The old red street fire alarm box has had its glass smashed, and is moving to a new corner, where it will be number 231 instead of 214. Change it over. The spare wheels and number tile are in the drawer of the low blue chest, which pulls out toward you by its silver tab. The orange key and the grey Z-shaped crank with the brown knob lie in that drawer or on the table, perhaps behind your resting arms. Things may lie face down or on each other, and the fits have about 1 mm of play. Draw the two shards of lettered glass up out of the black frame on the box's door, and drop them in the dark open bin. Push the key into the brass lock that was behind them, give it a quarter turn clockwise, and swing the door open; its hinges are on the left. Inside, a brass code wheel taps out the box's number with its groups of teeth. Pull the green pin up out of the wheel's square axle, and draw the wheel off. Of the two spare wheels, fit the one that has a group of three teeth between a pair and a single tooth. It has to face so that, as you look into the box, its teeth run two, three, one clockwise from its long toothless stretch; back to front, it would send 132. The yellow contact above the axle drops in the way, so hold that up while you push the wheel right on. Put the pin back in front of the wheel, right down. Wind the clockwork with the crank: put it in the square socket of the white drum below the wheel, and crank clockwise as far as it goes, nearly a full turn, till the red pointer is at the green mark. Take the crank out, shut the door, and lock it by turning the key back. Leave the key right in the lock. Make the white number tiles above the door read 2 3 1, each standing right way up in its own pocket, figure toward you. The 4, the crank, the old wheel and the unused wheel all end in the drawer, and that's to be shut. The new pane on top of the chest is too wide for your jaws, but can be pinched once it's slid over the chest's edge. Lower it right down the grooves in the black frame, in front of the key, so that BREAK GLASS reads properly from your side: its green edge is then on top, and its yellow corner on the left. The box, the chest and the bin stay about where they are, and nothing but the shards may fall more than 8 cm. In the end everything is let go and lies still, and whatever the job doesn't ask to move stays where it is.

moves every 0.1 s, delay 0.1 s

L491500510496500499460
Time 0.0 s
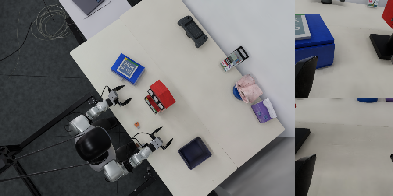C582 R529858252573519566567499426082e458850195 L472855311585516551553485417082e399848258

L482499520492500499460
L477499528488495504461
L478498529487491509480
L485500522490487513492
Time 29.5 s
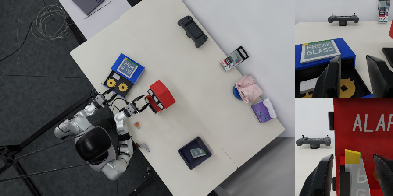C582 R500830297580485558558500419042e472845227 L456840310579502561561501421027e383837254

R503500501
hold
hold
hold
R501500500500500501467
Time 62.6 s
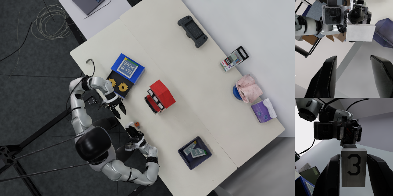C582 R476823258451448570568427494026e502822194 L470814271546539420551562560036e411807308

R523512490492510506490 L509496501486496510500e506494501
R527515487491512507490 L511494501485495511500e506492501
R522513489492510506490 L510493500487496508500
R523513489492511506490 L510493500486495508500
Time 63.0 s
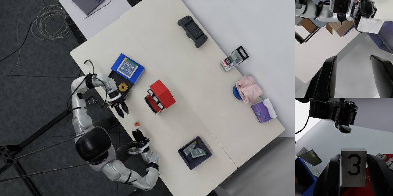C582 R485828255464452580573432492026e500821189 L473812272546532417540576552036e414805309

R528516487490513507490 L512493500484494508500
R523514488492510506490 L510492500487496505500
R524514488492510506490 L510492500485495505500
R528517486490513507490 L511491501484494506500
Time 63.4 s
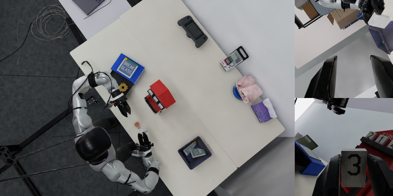C582 R492832252477457587576436488026e499820186 L476811272549525416531585543036e415805309

R523515488491511506490 L509491500486495504500
R523514488491511506490 L510492501485494504500
R526515486491511507490 L511491501483493504500
R519513488492509505490 L513491503479491505500
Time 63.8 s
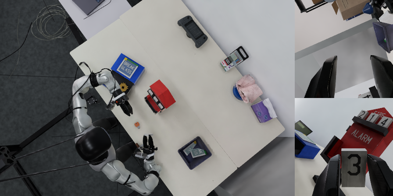C582 R502837247494465594579441483026e499819184 L480809273555512417521594528036e415806309

R509508493495504502490 L513490504478490504500
R502504497 L513491504478490503500
R500504498 L512491503478491502500
R500503498 L511491503478491501500
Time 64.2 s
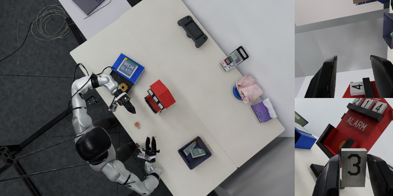C582 R504838246498468595579442482026e498819184 L485808275565496424513599505036e413809309

R500503498 L511491503478491501500
R500502498 L511491503478490500500
R500501498 L510492504478490500500
R500501499 L510493504478490500500
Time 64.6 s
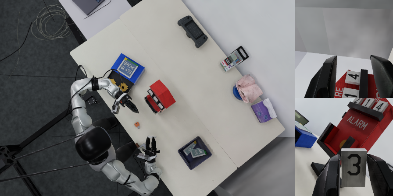C582 R504839246498469595579441482026e498819183 L489807277575480437511598482036e412812308

L510493504478491500500
L509493503477491499500
L509494503478490499500
L509495503478490500500
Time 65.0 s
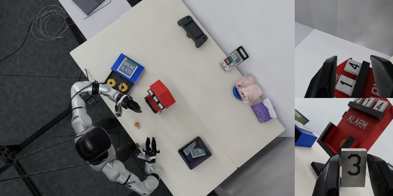C582 R504839246498469595579441482026e498818183 L492806279582466455515590458036e411817307

L509496504479490500500
L508497503478490500500
L508498503479490500500
L508498502479490500500
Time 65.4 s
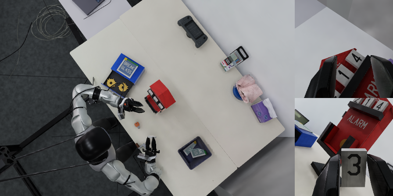C582 R504839246498469595579441482026e498818183 L496806281587457476521576439036e413823305

L509499502479490500500
L509500502479490500500
L508500501480490500500
L508500500480490500500
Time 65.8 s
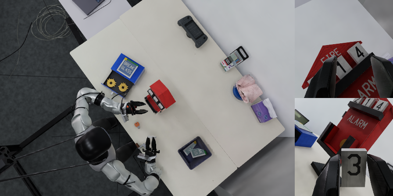C582 R504839246498469595579441482026e498818183 L499806282589454497529561426036e417830301

L508501500480490501500
L509501499480490501500
L509500498481490500500
L509500497481490500500
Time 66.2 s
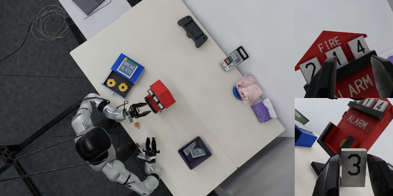C582 R504839246498469595579441482026e498818183 L503808282588458523540538416036e427838293

L509501497481489500500
L510502497482489500500
L508501498484490500500
L506500499488492500500
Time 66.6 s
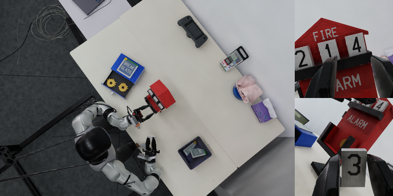C582 R504839246498469595579441482026e498818183 L507809281584467542550520416036e436842284

L505499498489494499500
L506498497490494499500
L506498496490495498500
L505498496490495498500
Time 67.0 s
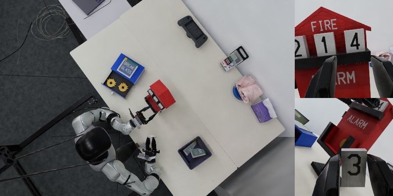C582 R504839246498469595579441482026e498818183 L510810280580473553557509418036e441843277

L502498497494497498500
L500496496497499498500
L499495497
L499494496
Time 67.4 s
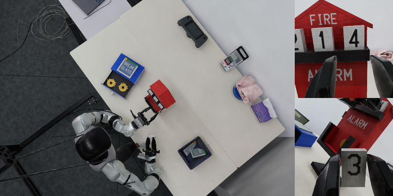C582 R504839246498469595579441482026e498818183 L511811281578477557560505420036e443843274

L499494495
L499494495
L499495496
L499496497
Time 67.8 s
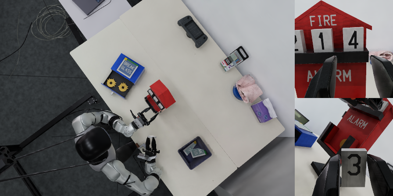C582 R504839246498469595579441483026e498818183 L511810280578476557560504420036e443843273

L499498498
hold
hold
hold
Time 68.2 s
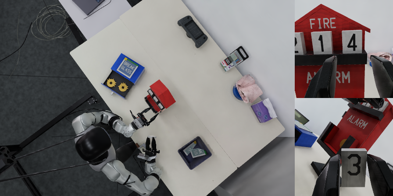C582 R504839246498469595579441483026e498818183 L510810280578475557559504420036e444842273

hold
L504495503499502499500
L507491506498503499500
L510492508497502499500
L509497509
L509499508
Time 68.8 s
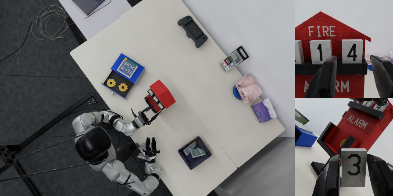C582 R504839246498469595579441483026e498818183 L513807281579475556558501418036e445841274

L506500505
L506500505
L506500505
L507499506
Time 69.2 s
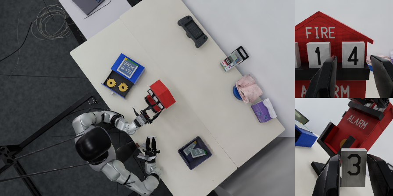C582 R504839246498469595579441483026e498818183 L515806283579475556558501419036e446840274

L507499505
L505500504
L503500503
L501500502
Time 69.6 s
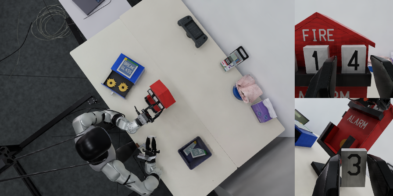C582 R504839246498469595579441483026e498818183 L516806284579475556558501419036e447840275

hold
hold
L501500501500500501476
L501500501500500501476
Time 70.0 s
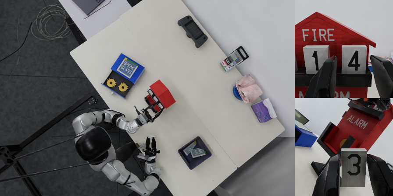C582 R504839246498469595579441483026e498818183 L516806284579475556558501419026e447839275

L500501501500500501488
L500501500500500500488
L500501500500500500488
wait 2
L500496500
L500492500
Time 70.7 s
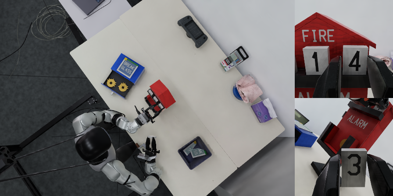C582 R504839246498469595579441483026e498818183 L516806284579476556558501418026e448839275

L500488500
L500485500
L498488499
L495492497
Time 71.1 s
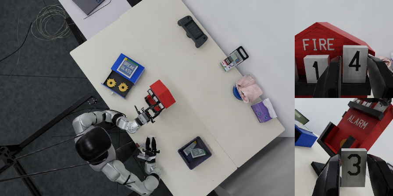C582 R504839246498469595579441483026e498818183 L516802284579476556558502419026e449838275

L496496496
L495497496
L495498495
L496498495
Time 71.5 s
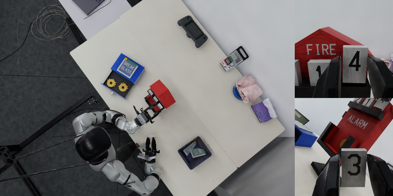C582 R504839246498469595579441483026e498818183 L515801283579476556558501419026e450837274

L498499496
L499500497
L500500498
L500500498
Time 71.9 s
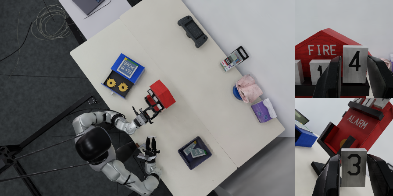C582 R504839246498469595579441483026e498818183 L514800282579476556558501418026e448838275

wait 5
L487499505502505502490
L475498510504509504490
L468499518507511506490
L468501521508511507490
L472502521508509506490
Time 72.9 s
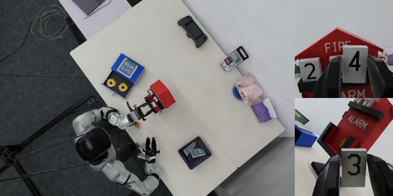C582 R504839246498469595579441483026e498818183 L505802288587479545548512413026e441840282

L476507523508508507490
L479512527509506509490
L481514529509505509490
L482515528508505509490
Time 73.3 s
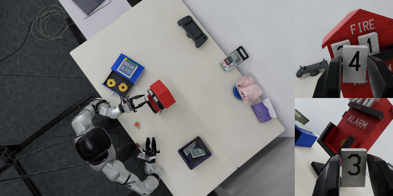C582 R504839246498469595579441483026e498818183 L497807297593486535537527411026e425840292

L483517528509505509490
L485515526508504508490
L485515527510503508490
L483517527511503510490e460478505
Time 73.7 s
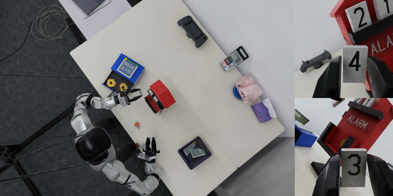C582 R504839246498469595579441483026e498818183 L491816305596497527526539411026e408835296

L485514524510502509490e469479504
L485513522510503509490
L482516523510504511490
L485512520509503509490
